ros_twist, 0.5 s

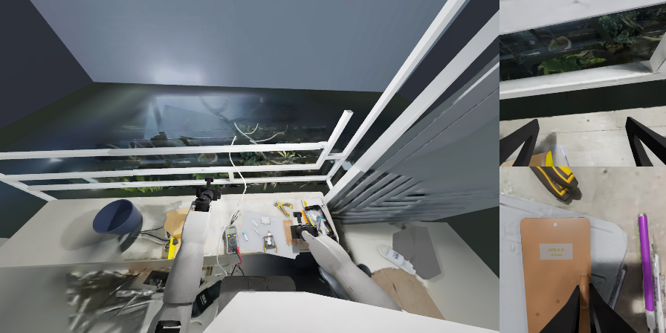R 395 -217 20, 31 4 -95, 6 -100 -2, 9. L 589 290 182, 78 8 -62, -2 -99 -15, 89. Base. Camera 161 61 918, 63 0 -77, 0 -100 1

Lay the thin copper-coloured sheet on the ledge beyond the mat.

right_twist: {linear: {x: -0.024, y: 0.067, z: 0.093}, angular: {x: 0.00, y: -0.11, z: 0.12}}
right_gripper: {position: 0.000}
left_twist: {linear: {x: 0.000, y: 0.000, z: 0.000}, angular: {x: 0.00, y: 0.00, z: 0.00}}
left_gripper: {position: 0.089}
cmd_vel: {linear: {x: 0.000, y: 0.000}, angular: {z: 0.000}}
